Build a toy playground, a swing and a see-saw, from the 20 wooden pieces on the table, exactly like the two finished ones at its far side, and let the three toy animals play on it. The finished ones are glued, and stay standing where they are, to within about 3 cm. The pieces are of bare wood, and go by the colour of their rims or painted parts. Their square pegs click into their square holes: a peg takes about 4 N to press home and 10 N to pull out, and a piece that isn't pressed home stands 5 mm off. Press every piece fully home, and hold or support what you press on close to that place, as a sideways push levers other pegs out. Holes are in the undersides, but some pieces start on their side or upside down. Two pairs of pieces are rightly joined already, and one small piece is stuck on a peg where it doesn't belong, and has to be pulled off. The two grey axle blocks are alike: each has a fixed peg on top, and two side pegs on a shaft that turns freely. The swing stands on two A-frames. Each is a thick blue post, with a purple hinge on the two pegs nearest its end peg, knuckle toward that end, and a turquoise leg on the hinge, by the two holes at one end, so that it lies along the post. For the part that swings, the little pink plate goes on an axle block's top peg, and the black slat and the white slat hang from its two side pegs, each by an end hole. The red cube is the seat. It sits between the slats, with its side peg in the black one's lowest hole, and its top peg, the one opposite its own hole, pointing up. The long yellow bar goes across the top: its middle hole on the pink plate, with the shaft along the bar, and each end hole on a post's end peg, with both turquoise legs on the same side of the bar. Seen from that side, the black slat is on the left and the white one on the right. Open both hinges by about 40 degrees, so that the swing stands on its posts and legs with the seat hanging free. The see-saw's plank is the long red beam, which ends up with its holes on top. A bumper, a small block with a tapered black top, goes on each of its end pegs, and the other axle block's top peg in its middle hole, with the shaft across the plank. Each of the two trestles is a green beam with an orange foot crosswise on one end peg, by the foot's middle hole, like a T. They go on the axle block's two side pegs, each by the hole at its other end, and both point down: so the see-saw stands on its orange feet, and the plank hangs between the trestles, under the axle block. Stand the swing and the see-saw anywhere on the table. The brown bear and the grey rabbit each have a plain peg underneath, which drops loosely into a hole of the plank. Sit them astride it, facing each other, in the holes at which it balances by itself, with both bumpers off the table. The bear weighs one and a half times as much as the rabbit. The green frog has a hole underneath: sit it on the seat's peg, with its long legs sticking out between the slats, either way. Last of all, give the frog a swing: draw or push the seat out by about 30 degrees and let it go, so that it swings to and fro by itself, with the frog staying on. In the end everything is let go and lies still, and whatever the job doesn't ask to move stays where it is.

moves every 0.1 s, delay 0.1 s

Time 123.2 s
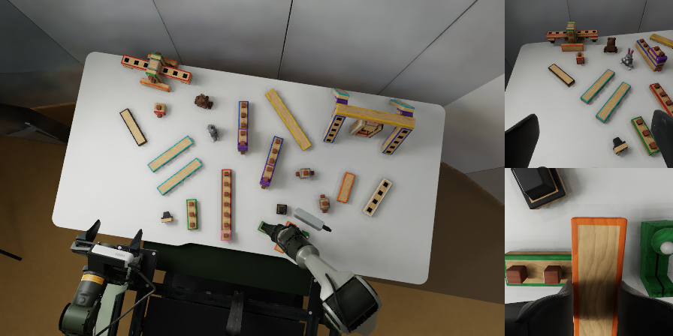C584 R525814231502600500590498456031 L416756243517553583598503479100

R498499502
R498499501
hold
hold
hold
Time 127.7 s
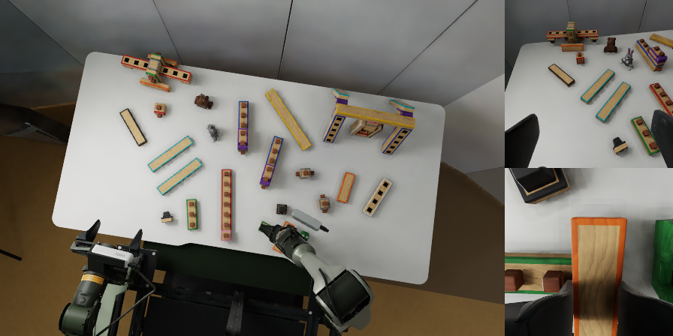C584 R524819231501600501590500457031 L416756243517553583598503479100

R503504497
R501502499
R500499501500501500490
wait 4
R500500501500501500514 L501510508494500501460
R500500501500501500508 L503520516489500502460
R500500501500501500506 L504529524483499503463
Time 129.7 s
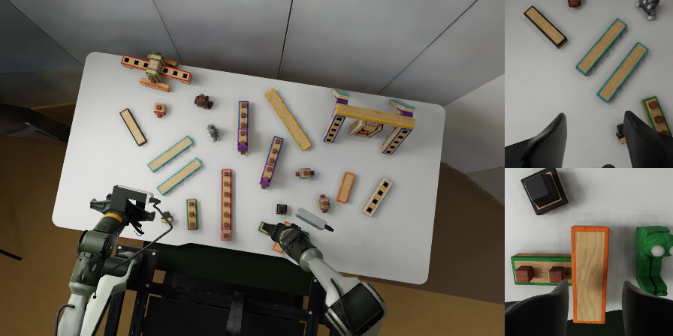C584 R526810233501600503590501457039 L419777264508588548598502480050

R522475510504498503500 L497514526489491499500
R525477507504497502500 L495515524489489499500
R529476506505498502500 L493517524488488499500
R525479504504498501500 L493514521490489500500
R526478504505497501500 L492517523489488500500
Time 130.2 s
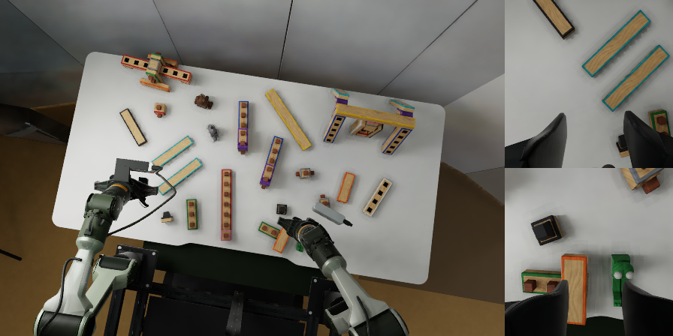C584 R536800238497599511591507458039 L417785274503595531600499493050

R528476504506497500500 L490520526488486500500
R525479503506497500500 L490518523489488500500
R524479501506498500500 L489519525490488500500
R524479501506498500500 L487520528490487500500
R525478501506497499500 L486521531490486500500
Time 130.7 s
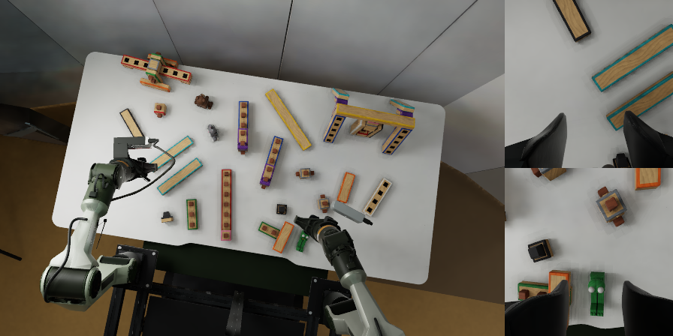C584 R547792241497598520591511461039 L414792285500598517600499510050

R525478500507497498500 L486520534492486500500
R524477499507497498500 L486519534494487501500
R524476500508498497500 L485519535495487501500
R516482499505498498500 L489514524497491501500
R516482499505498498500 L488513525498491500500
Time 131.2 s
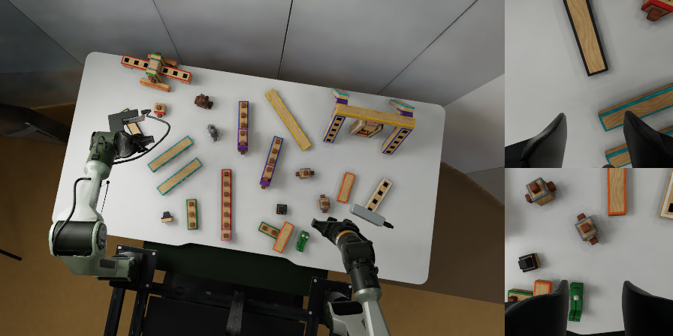C584 R559783241500596529593511464039 L408801301497599510596500529050

R519479499506498497500 L487513528498491500500
R523475499508497496500 L484515535499489500500
R516480499506498497500 L488511525499492500500
R516480498506498496500 L488511525499492500500
R517479497506498495500 L487511527500492501500
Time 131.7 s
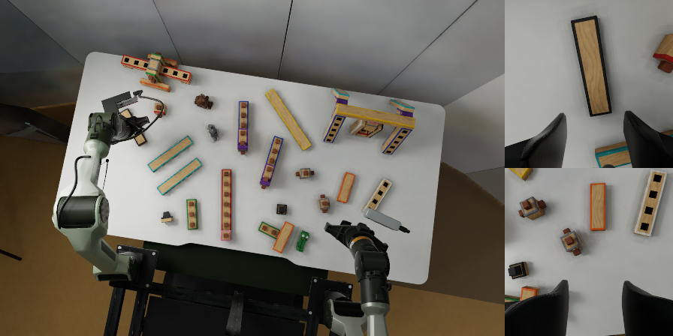C584 R567777241504594535594508466039 L404806313496599509592500539050

R519477497507498495500 L486512529501492501500
R516479497506498495500 L487511525500493501500
R512482497505498496500 L489511520500494500500
R509484497504498497500 L491510515500495500500
R507486497503498497500 L492509511500496500500
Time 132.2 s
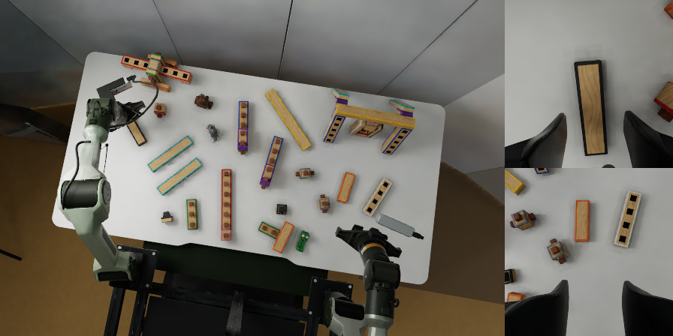C584 R573772239510591540594504467039 L399810323495599511588499547050

R505487498503498498500 L494508509500497500500
R504489499503499498500 L495507507
R503490499503499499500 L496506506500498500500
R503490499503499499500 L496506506
R503489499503499499500 L496505507500497500500
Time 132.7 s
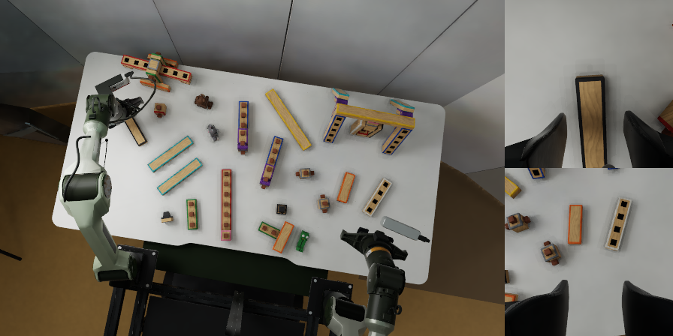C584 R576769238512590541595502468039 L398813326495599511587499549050

R502489500503499499500 L496505507
R500491501503499499500 L497503505
R499493501 L498502502
R499493501 L498501500
R498494501
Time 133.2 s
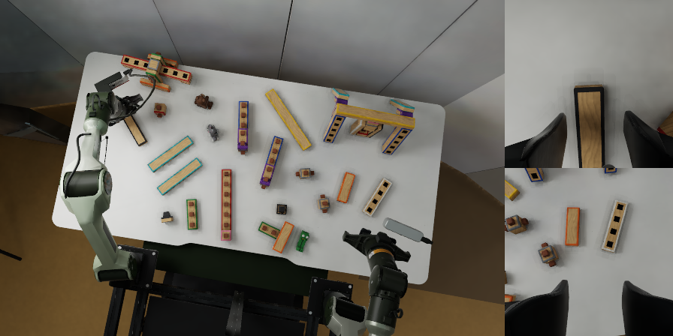C584 R577768238513590542595501468039 L397815328495599512586499551050

R498494501
R498495501
R499497501
R499498501
hold
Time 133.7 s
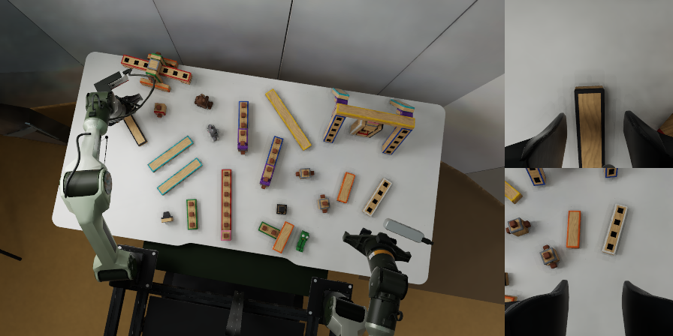C584 R577767238513589544595501469039 L397815328495599512586498551050

hold
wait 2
L499506500
L499512500
L499515500
L499511501
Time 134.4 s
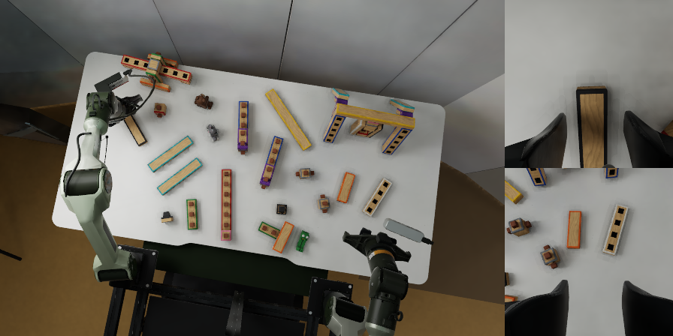C584 R577767238513589544595501469039 L396817328495599510586499552050

L499509502
L499509501
L499510501
L499511501
L499512500
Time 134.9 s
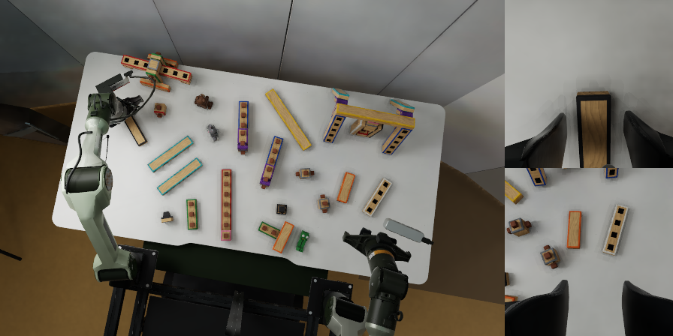C584 R577767238513589544595501469039 L396820328495599510586499552050

L499511500
L500508499
L500505499
L500503500
L500502500
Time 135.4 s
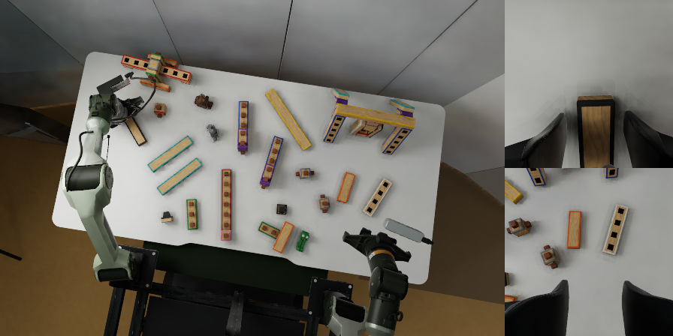C584 R577767238513589544595501469039 L395823328495599510586499552050

L500502500
L500502500
hold
hold
hold
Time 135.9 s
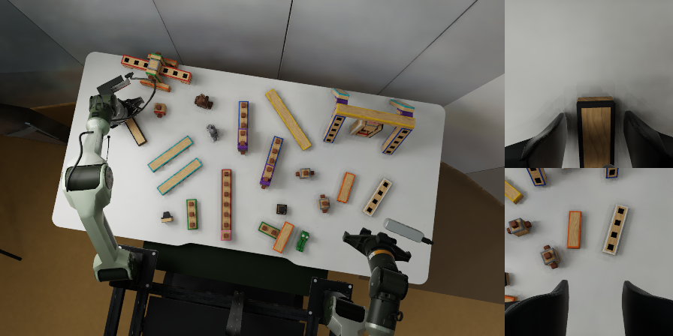C584 R577767238513589544595501469039 L395823328495599511586499552050

hold
L500500500500499501460
L500500500500499501460
L501500500500499500465
L502500500500500500470
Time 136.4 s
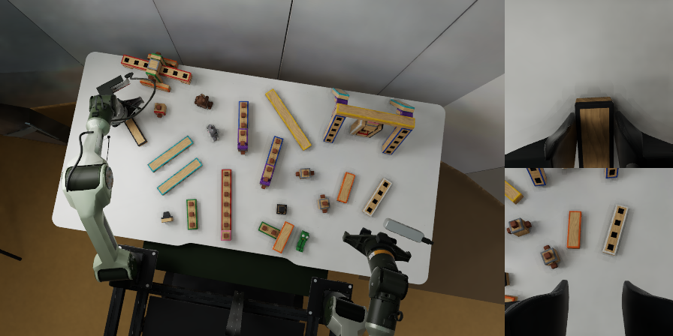C584 R577767238513589544595501469039 L395823328494599511585499552031

L501500500500500500470
L501500500500500500470
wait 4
L503489500500502500490
L506478501500504500490
L516473503499511500490
L526471506499518500490
L534473509500523500490
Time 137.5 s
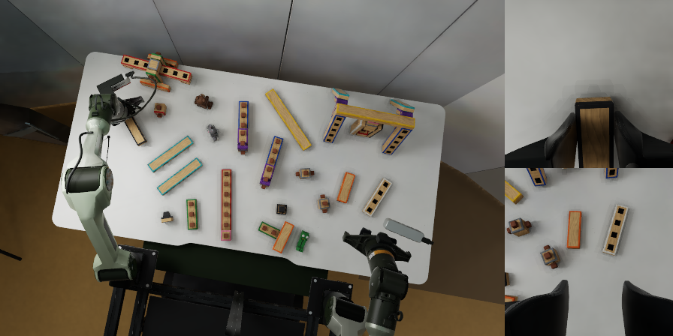C584 R577767238513589544595501469039 L397819328494599511588500548031

L537475509500524500490
L538477508500524499490
L537478507500523499490
L527482505501517499490
L524484505501515498490
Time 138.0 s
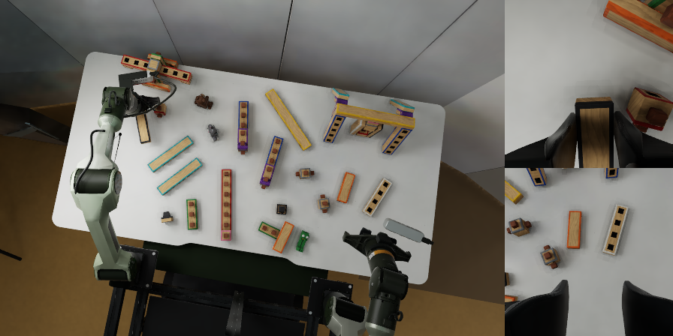C584 R577767238513589544595501469039 L411813332497599511599502516031

L522485504501513498490
L521485504501513498490
L519486503500511499490
L515487503500508499490
L513490502500507498490
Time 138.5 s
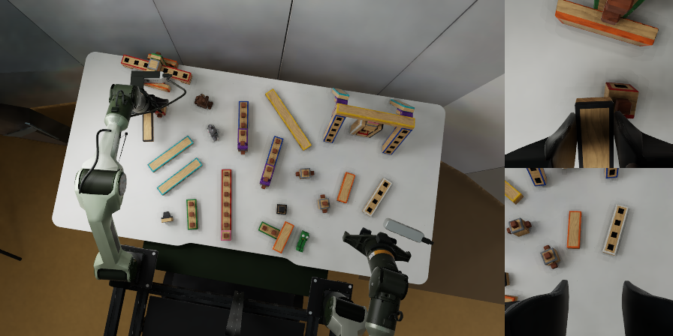C584 R577767238513589544595501469039 L417810333499599512600501501031

L512494501500506498490
L513496501500506498490
L514497502500507499490
L514498502500507499490
L512499501500506499490
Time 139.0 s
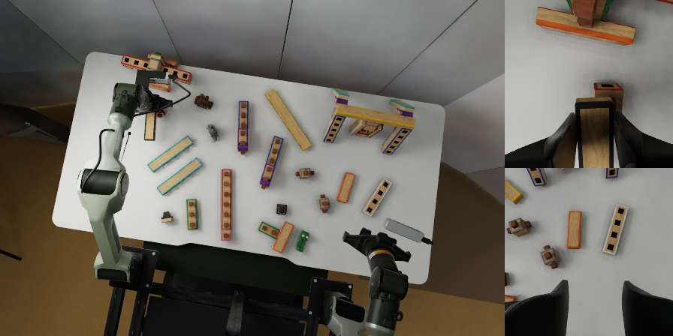C584 R577767238513589544595501469039 L420810333500599512600501495031

L508498500500504498490
L506497500
L505497501
L504497501
L504497501
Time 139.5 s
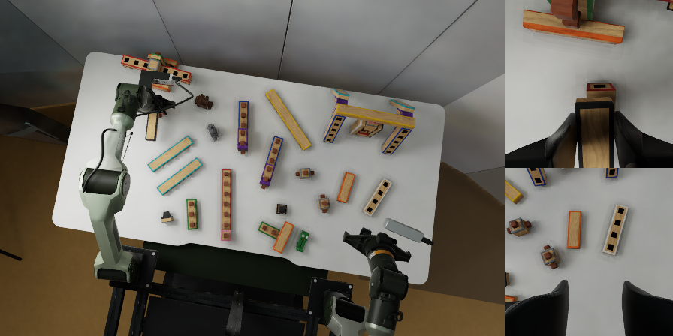C584 R577767238513589544595501469039 L422810333501599512600501491031

L503497501
L502497501
L501498500
hold
hold
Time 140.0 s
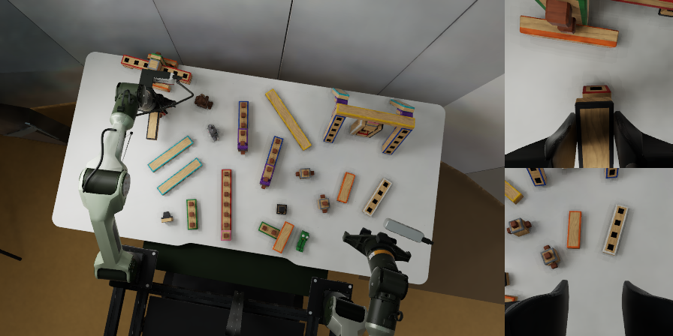C584 R577767238513589544595501469039 L423810334502599513600499491031

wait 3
L501502499
L502503497
L502505497
L503507496
L503505498
L502504500
L501503500
L501503501
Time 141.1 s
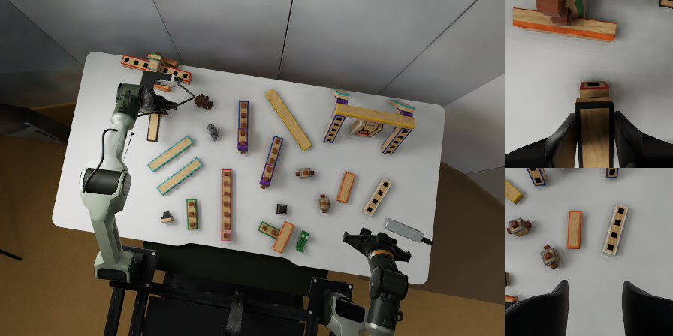C584 R577767238513589544595501469039 L423811333502599511600499490031

L501503500
L501503500
L501503500
hold
hold
hold
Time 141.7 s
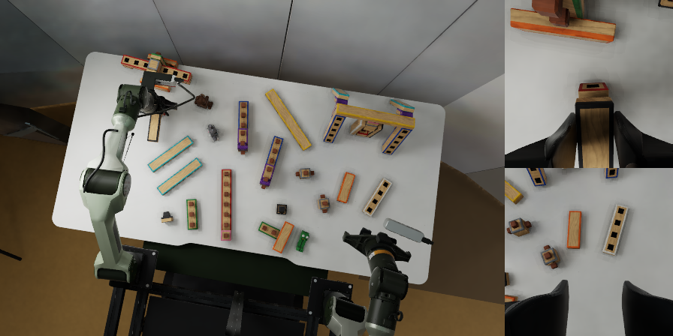C584 R577767238513589544595501469039 L424811333502599512599499490031

hold
L500498501
L500496502
L500498502
L500500501
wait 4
L500500501501500500490
L501501502
L501501502
L500502501
L500503501
L499503501
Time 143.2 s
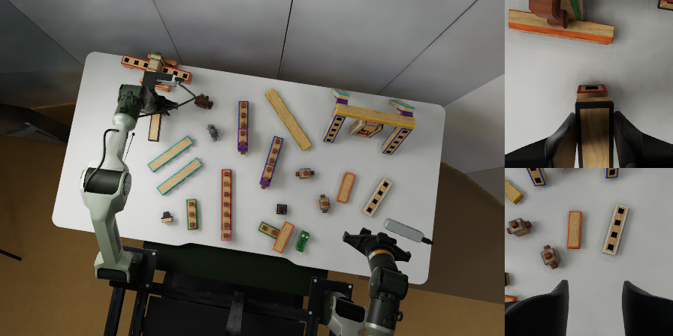C584 R577767238513589544595501469039 L424812333502599513600499490031

L499503500
L499503500
L499504500
L499506499
L499505499
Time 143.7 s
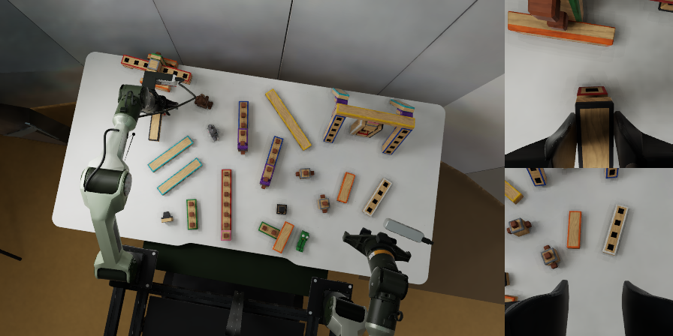C584 R577767238513589544595501469039 L424812334502599513600499490031

L499504499
L499504499
L499504499
L499504499
L499504499
L499504499
L499504499
L499504499
L500504499
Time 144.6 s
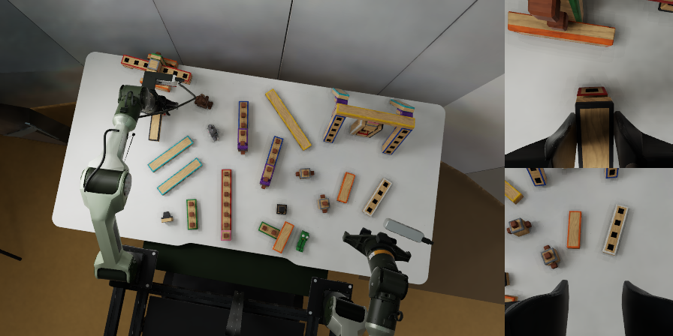C584 R577767238513589544595501469039 L424812334502599514600499490031

L500503499
L500503499
L499503499
L499503499
L499503499
L500503499
L500501499
L500499499
L499497499
L499495499
L499493499
L500492499
L500492498
L500492499
L500492499
L499492499
L499492499
L499492498
L500492499
L500492500
L500493502
L500494503
L500496503
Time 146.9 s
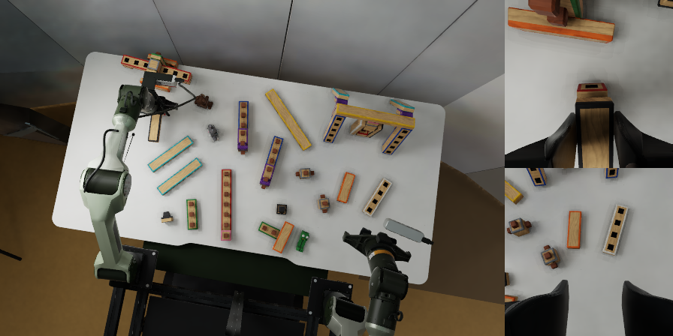C584 R577767238513589544595501469039 L424811333502599513600499490031

L500498501
L500499500
hold
hold
hold
